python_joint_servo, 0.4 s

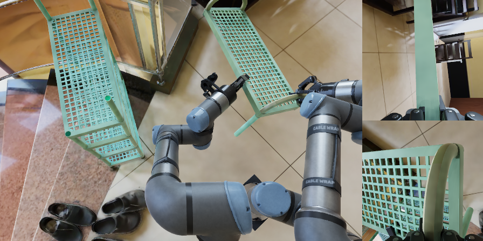R joints -151 -71 -124 -67 127 60, 204 -541 718, 58 19 -79, -75 51 -42, 17. L joints -129 -128 -100 24 48 -66, 382 -484 672, 10 -95 -30, -11 -31 95, 18. Camera 158 38 1580, 26 -22 -94, -65 -76 0
right.servo_j([-2.627, -1.232, -2.157, -1.173, 2.210, 1.042])
right.gripper.move(0.017)
left.servo_j([-2.254, -2.229, -1.739, 0.413, 0.834, -1.144])
left.gripper.move(0.018)

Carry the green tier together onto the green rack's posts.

right.servo_j([-2.592, -1.175, -2.098, -1.242, 2.172, 1.061])
right.gripper.move(0.000)
left.servo_j([-2.239, -2.190, -1.744, 0.436, 0.813, -1.200])
left.gripper.move(0.000)
